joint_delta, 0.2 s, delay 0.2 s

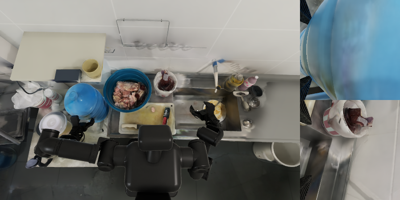R joints 20 -8 -27 -154 17 71 58, 375 -327 369, 78 23 -58, 29 -96 1, 95. L joints 26 108 -59 -110 100 -45 6, 279 549 207, 68 5 -74, 7 -100 1, 95. Camera 41 12 1506, 29 1 -96, 1 -100 0

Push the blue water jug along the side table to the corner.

L482486529517496519504500
